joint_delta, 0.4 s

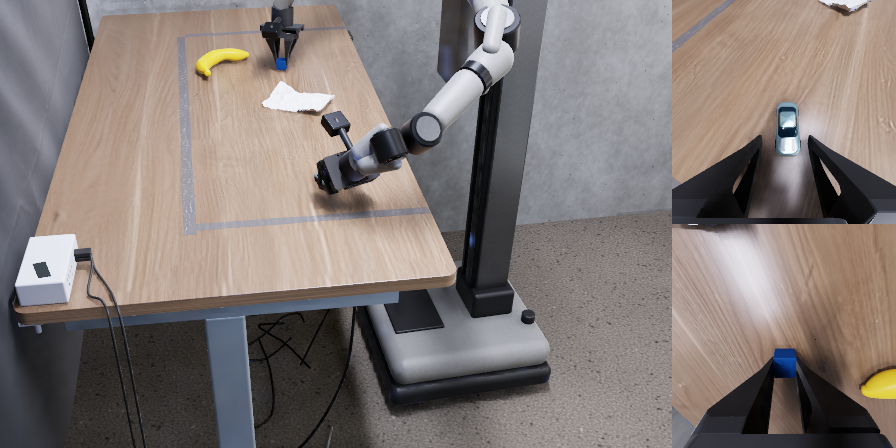R joints -39 54 -49 -121 8 70 -50, 466 -168 29, 7 16 -99, 90 -43 -1, 24. L joints -13 69 -12 -62 33 -25 -83, 457 465 24, 27 -69 -67, -93 -36 0, 55. Torso joints 705. Base. Camera 725 1798 806, -17 -82 -55, -98 20 0

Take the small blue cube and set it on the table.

R500500500500500500500476 L502500499500500499504501 B500500500
